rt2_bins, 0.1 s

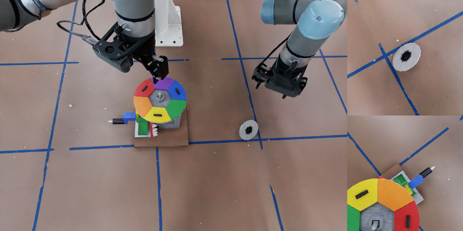R 492 -40 298, 0 0 -100, -62 -79 0, 86. L 494 377 174, 1 6 -100, -50 -86 -6, 88. Camera 863 -5 804, -43 7 -90, 7 100 4

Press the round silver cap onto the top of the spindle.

0 128 128 128 128 128 128 2 133 129 121 134 112 139 1
